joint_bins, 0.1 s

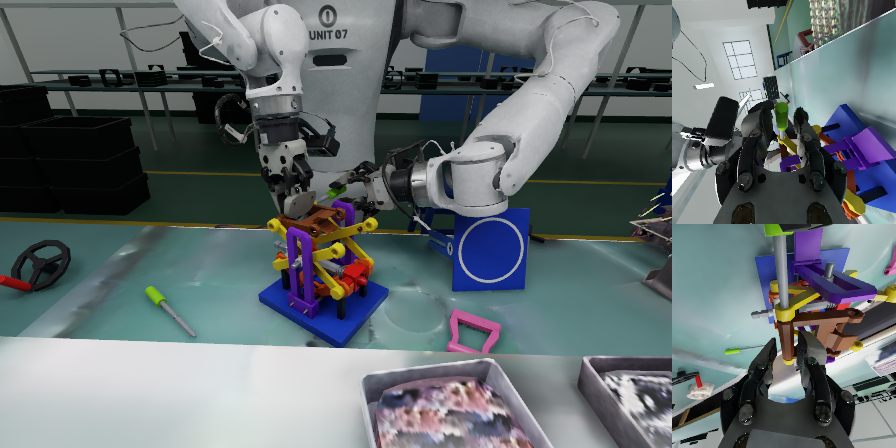R joints -133 78 131 -109 -38 -36 20, 381 -54 158, 17 10 -98, 59 79 19, 27. L joints 9 -47 20 -89 121 28 55, 281 23 150, -42 -87 -27, 15 22 -96, 26. Camera 844 18 394, -87 0 -49, 0 100 0

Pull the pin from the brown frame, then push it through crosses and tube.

128 128 128 128 128 128 128 70 128 128 128 128 128 128 128 67
